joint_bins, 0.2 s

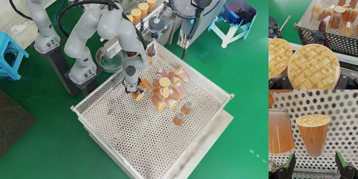R joints -63 33 1 -143 74 172 -38, 142 -578 -91, 14 4 -99, -98 13 -13, 88. L joints -21 19 -16 -133 -117 150 151, 434 -189 99, 20 -78 -60, -97 -26 1, 79. Camera -459 -1096 1399, 36 30 -88, 65 -76 0

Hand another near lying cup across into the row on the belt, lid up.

123 141 136 138 146 134 110 254 128 129 129 127 125 124 136 113
